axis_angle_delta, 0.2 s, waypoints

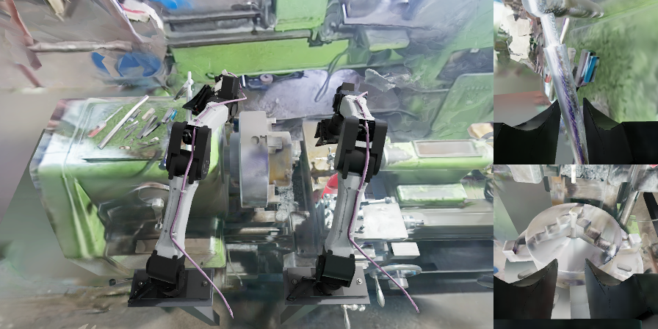R 496 -263 209, 15 4 -99, -99 0 -15, 31. L 587 211 299, 56 76 -34, 6 -44 -90, 25. Camera -154 -3 1089, 53 1 -85, -1 -100 -2

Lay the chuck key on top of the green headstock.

right position: 0.0 0.0 0.0; rotation: -0.24 0.91 0.34 0.1; gripper: 3.2
left position: 0.1 1.2 -1.2; rotation: -0.67 0.70 -0.25 2.3; gripper: 0.0
